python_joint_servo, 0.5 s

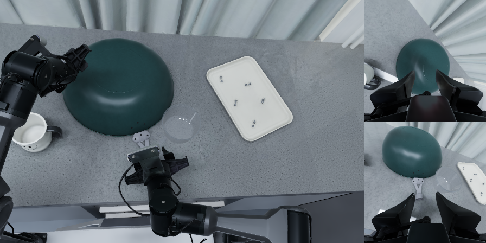R joints 78 80 -59 -52 69 76, 216 -49 115, 75 4 -66, 25 -94 23, 49. L joints -17 95 -105 0 69 -60, 414 162 201, 55 -16 -82, 53 -69 49, 50. Camera -4 4 847, 40 -17 -90, -4 -99 16
right.servo_j([1.368, 1.403, -1.038, -0.913, 1.196, 1.328])
right.gripper.move(0.049)
left.servo_j([-0.302, 1.665, -1.841, -0.006, 1.204, -1.048])
left.gripper.move(0.050)

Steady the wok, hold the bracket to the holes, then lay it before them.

right.servo_j([1.391, 1.386, -1.033, -0.966, 1.191, 1.367])
right.gripper.move(0.050)
left.servo_j([-0.298, 1.664, -1.857, -0.010, 1.199, -1.043])
